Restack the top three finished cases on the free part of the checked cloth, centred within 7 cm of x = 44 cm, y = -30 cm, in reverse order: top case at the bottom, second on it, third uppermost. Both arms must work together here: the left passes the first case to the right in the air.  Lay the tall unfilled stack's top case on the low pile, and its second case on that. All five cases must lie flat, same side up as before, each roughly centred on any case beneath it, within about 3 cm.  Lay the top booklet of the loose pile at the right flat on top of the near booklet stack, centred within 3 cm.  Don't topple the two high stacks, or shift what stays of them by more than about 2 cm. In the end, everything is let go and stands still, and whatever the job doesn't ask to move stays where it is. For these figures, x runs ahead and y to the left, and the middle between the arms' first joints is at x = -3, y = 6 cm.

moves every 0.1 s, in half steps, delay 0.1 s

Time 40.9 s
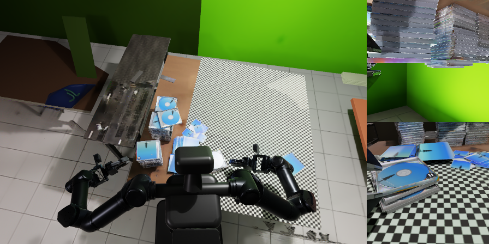C560 R576816361419554521553584487032e629751285 L415789359586500551500400500024e388745274

R506490494
R506492494
R504490496
R504492496
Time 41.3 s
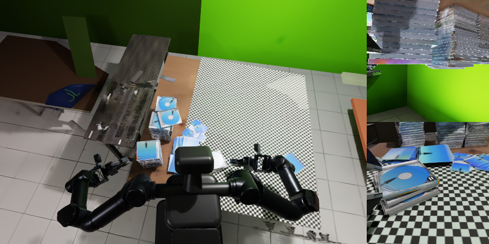C560 R577813360419554521553584487032e631748285 L415789359586500551500400500024e388745274

R502496496
R500500496
R500502496
R502504496
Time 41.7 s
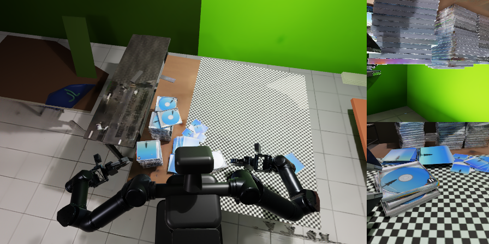C560 R577812360419554521553584487032e631748284 L415789359586500551500400500024e387745274

R502504496
R500502498
R500502498
hold
R493498507500500502500
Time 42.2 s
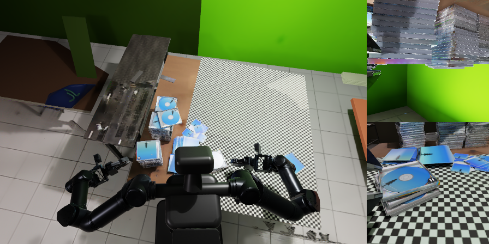C560 R577813360419555521553584487032e631748285 L415789359586500551500400500024e387745274

R483494513500500504500
R466488531503500508500
R455482542503498510500
R450480548505498510500
